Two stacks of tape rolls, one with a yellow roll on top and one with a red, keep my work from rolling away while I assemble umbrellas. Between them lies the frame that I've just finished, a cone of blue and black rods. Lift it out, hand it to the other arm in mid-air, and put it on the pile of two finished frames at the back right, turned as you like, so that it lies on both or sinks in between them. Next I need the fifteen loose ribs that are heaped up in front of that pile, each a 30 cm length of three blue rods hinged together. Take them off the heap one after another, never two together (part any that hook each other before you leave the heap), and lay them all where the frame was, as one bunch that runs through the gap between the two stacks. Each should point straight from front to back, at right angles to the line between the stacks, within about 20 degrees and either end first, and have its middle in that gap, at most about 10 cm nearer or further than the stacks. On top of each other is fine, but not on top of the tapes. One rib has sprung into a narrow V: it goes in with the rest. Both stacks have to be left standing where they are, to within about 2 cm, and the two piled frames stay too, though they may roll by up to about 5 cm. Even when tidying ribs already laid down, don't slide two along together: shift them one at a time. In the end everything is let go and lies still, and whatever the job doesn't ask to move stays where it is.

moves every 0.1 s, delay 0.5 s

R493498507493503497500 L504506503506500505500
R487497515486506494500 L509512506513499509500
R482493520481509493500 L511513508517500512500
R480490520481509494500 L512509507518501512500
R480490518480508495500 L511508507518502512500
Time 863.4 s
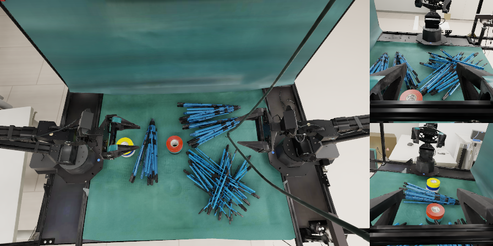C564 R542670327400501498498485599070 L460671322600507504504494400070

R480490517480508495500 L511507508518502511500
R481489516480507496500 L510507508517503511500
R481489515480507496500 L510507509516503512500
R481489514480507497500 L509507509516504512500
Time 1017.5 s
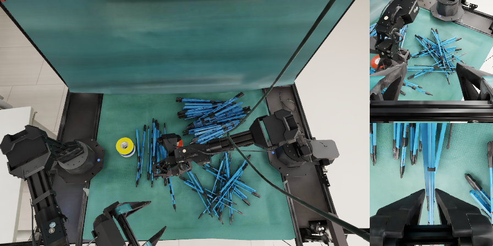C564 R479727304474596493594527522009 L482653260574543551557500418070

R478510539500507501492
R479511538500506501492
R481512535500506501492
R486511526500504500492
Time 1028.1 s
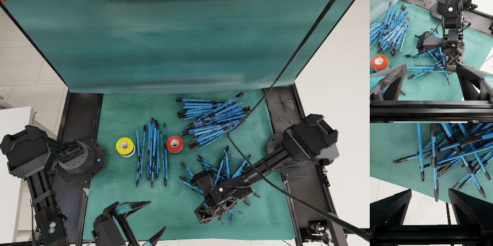C564 R528727264508598484589501546046 L482653260574543551557500418070

R502516498
R502515499
R502512499
R502509500
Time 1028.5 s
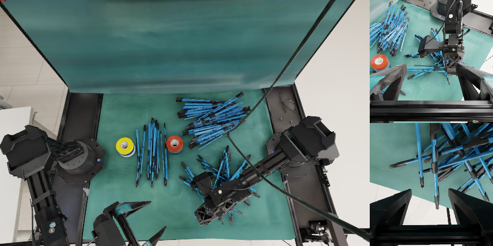C564 R529731263507598484589501546046 L482653260574543551557500418070

R502508500
R502508500
R502508500
R501507500
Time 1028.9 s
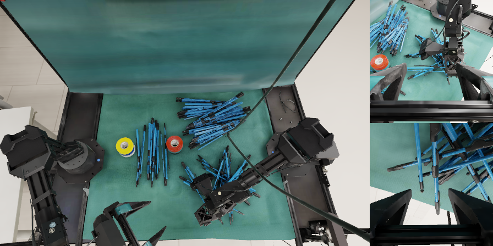C564 R529733262507598484589501546046 L482653260574543551557500418070

R501505500
R500503500
hold
hold
hold
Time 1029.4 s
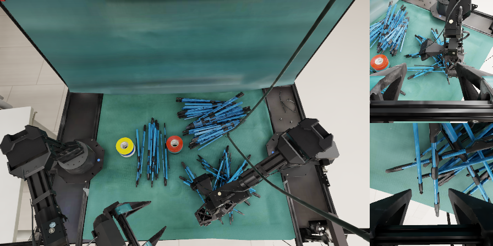C564 R529734263508598484589500546046 L482653260574543551557500418070

hold
hold
hold
hold
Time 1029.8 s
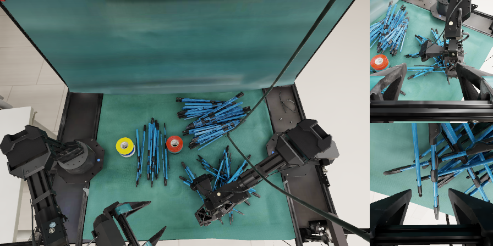C564 R529735263509598485588499547046 L482653260574543551557500418070

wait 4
R500499500500500501460
R499499500500500501460
R500500500500500500468
R501500501500500500475
R500499500500500500475
R500499500500500500475
R500490500
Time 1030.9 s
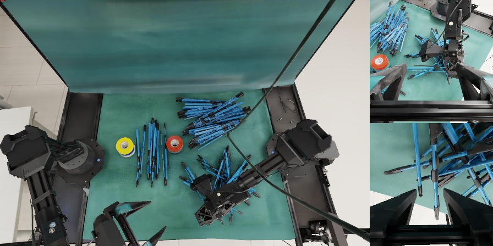C564 R529735262508598485588500547026 L482653260574543551557500418070

R499480500499501501490
R498471499502501503490
R495463498505501506490
R495462498510500508490
R495461498512500509490
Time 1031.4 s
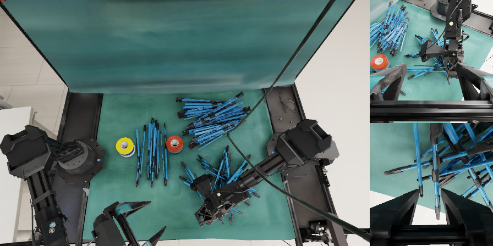C564 R530735263509598485588499547026 L482653260574543551557500418070

R495471498508500507490
R495482498503500505490
R494489500500500503490
R494490499499501503490
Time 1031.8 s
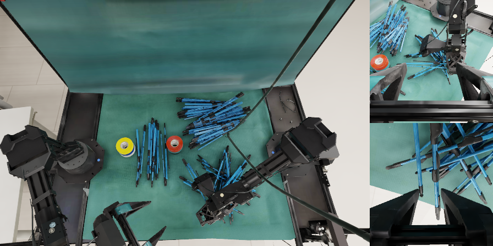C564 R530726263505600494589498546026 L482653260574543551557500418070

R495490499499501503490
R495490499499501503490
R496492499
R497496500
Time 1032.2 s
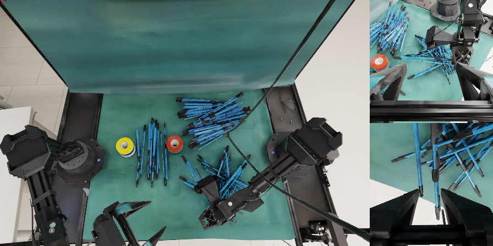C564 R530723263502600500588498547026 L482653260574543551557500418070

R499498500
hold
hold
hold
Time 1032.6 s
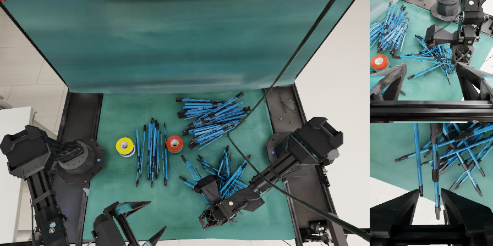C564 R529721263500600499588500547026 L482653260574543551557500418070

hold
R489502511500502501490
R478504521500504501490
R469505529499506502490
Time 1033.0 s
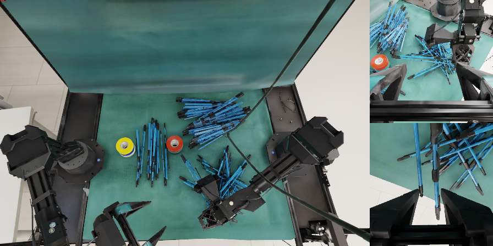C564 R529720263500600499588501547026 L482653260574543551557500418070

R477507523500505501490
R478510522500504500490
R476511522500504500490
R472511526500505501490
R479510522500504500490
R479510521500504500490
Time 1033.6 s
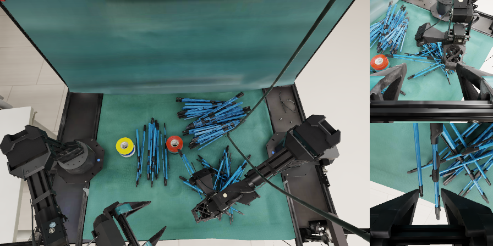C564 R521719270497600498591504540026 L482653260574543551557500418070

R475511522500504500490
R471512527500505501490
R479510522500504500490
R479510522500504500490
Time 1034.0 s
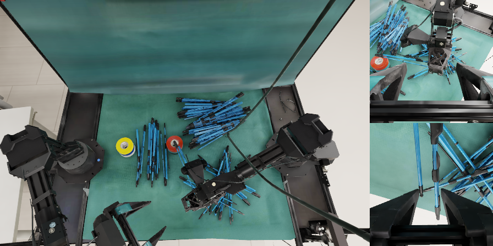C564 R512721277495600497594506535026 L482653260574543551557500418070

R476510523500504500490
R471511527500505501490
R479510522500504500490
R479509522500504500490
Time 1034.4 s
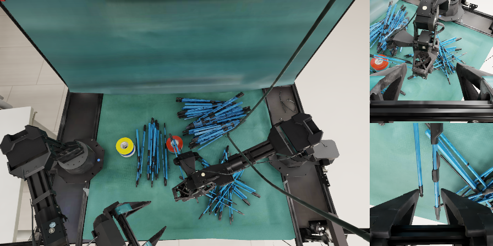C564 R504722285493600497595508529026 L482653260574543551557500418070

R476510523500504500490
R472511527500505501490
R480510522500504501490
R479509523500504501490
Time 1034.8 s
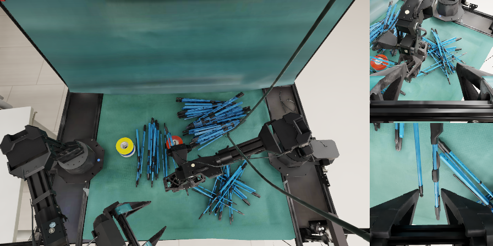C564 R495723292490599497597510523026 L482653260574543551557500418070

R475508524500504501490
R471510527500505501490
R480509522500503500490
R479510523500504501490
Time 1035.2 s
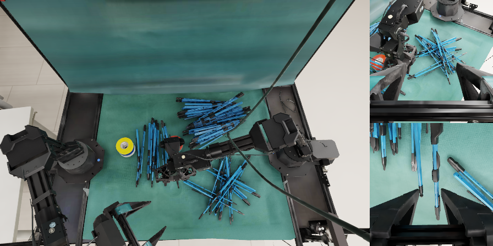C564 R486725300489599498598512517026 L482653260574543551557500418070

R476511524500504501490
R474512524500504501490
R481510521500504500490
R487515515
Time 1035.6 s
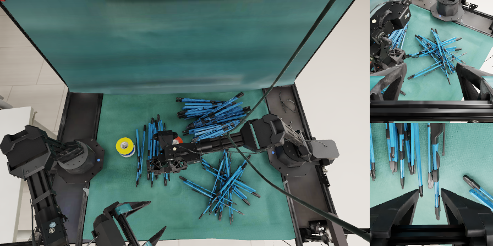C564 R478727307487599498598514512026 L482653260574543551557500418070

R492519509500501500490
R494520506
R494518504500501500490
R495516505
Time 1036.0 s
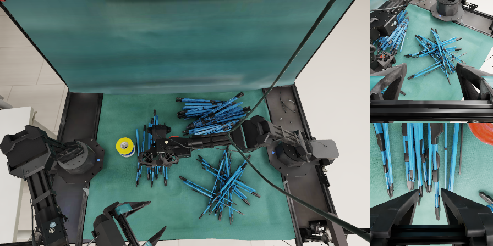C564 R469729315485599499599515506026 L482653260574543551557500418070

R496513505
R496512506
R496511505
R496511505500501501490
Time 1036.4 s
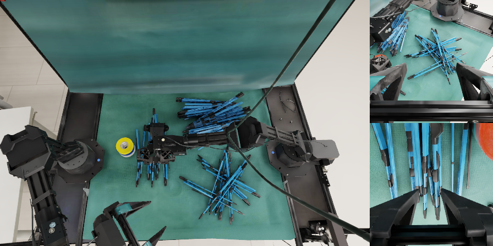C564 R467734316485599499599515505026 L482653260574543551557500418070

R497511504
R498508503
R501509503
R502507502
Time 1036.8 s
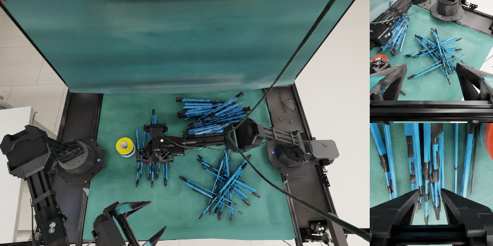C564 R466737317485599499599515504026 L482653260574543551557500418070

R502507502
R502507502
R503507502
R502506502
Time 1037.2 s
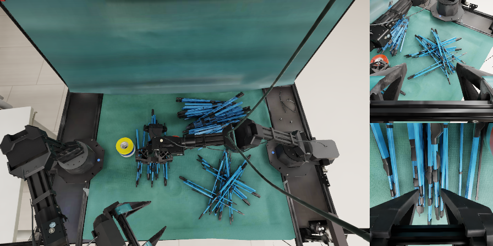C564 R464738318483599499598517504026 L482653260574543551557500418070

R502505501
R501503501
hold
hold
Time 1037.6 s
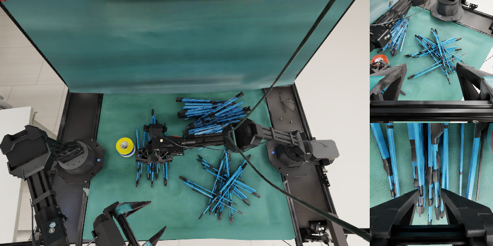C564 R464739318483599499598517504026 L482653260574543551557500418070

R501501500500500499514
R501501500500500499514
R500501500500500500512
hold
R499498500
R499498500
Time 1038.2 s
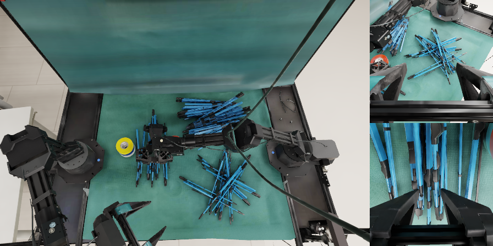C564 R465740318484599499599517504027 L482653260574543551557500418070

R499497500
R508481497500494500500
R516465494500488500500
R520460490499483501500
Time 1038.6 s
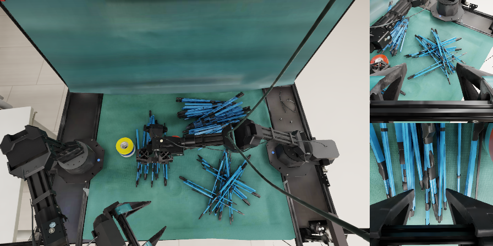C564 R465741318484599499599516504038 L482653260574543551557500418070

R521465488499480502500
R522477486498479502500
R521484485498479502500
R521486484498478502500
R521488483498478501500
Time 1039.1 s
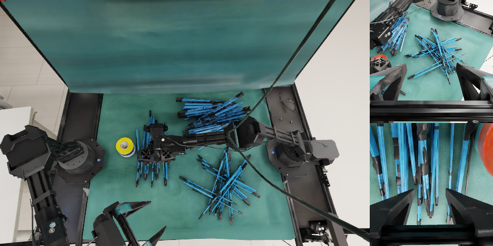C564 R470735318486599497598514515038 L482653260574543551557500418070

R521488481498478501500
R521488481499478501500
R522489480499477501500
R522489480498477501500
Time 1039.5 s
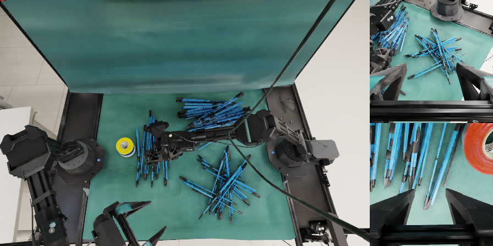C564 R478731316487599492591515539038 L482653260574543551557500418070

R521489481498478501500
R521490483498478501500
R522491482498478500500
R522491481499478500500
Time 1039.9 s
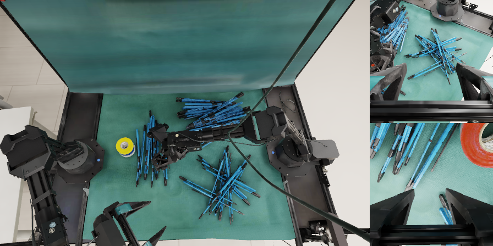C564 R487729311491599487575515564038 L482653260574543551557500418070

R523492481499477500500
R523491481499477500500
R523491482498478500500
R523492483498478500500
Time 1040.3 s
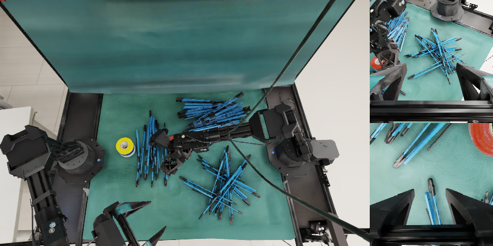C564 R493727308495599484558516580038 L482653260574543551557500418070

R523492483499478500500
R523493482499478499500
R523493482499477499500
R524494483499477499500
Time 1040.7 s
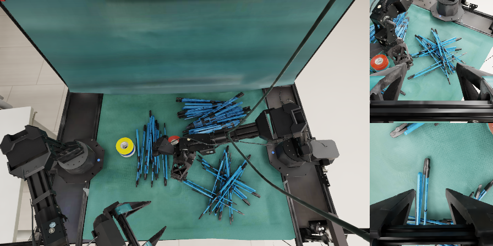C564 R501725304500599483534516593038 L482653260574543551557500418070

R524494483499478499500
R524494483499478499500
R524494483499477499500
R524495483499477499500
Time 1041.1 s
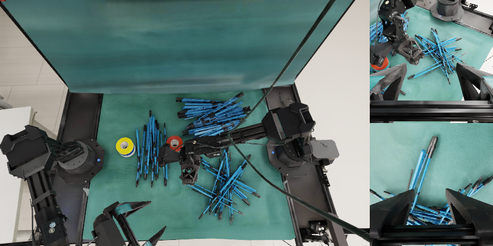C564 R509724301506598483509516598038 L482653260574543551557500418070

R524495484499478499500
R524495484499478499500
R525495484500477499500
R525495484500477499500
